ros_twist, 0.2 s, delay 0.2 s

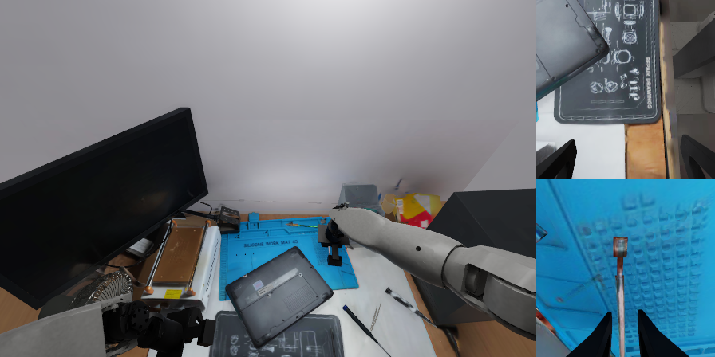R 670 -173 21, 17 -2 -99, 10 99 0, 21. L 310 207 167, 0 -50 -87, -100 1 0, 81. Base. Camera 157 61 875, 71 -1 -71, 0 -100 2

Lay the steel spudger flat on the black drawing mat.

right_twist: {linear: {x: -0.007, y: -0.004, z: -0.004}, angular: {x: 0.00, y: 0.00, z: 0.00}}
right_gripper: {position: 0.016}
left_twist: {linear: {x: 0.000, y: 0.000, z: 0.000}, angular: {x: 0.00, y: 0.00, z: 0.00}}
left_gripper: {position: 0.082}
cmd_vel: {linear: {x: 0.000, y: 0.000}, angular: {z: 0.00}}
